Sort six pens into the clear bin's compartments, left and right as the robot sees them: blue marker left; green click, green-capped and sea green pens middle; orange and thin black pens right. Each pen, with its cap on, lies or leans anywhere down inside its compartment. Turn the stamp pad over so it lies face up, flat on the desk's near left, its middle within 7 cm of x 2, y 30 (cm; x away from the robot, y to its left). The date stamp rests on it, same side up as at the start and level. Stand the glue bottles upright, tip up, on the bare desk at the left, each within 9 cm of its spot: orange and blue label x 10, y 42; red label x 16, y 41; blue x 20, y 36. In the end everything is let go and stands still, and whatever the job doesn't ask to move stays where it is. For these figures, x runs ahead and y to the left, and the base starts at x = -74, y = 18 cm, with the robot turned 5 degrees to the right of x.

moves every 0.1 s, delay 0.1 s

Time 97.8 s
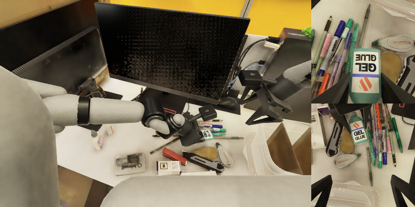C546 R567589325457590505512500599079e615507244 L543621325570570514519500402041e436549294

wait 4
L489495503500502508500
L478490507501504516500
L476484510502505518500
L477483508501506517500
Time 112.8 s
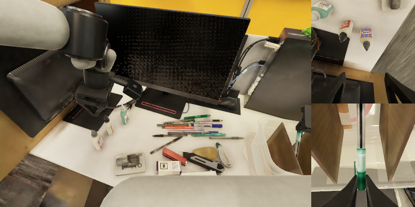C546 R615604320512593536405500531011e613505234 L459582324474597501497500400055e434491257

R500517499499496500500
R500515499
R500514499
R500514498
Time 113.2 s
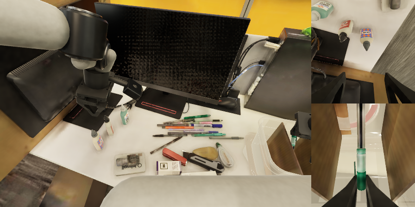C546 R615610320511592537404500528011e614507238 L459582324474597501497500400055e434491257

R500513497
R500511498
R500511498
R500511498
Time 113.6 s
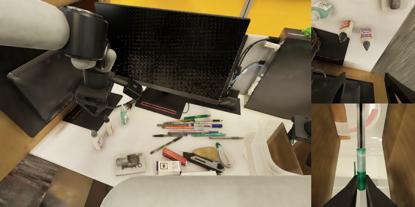C546 R615613320511592536404500528011e614508239 L459582324474597501497500400055e434491257

R500510498500499500500
R500508498
R500505498
R500503499
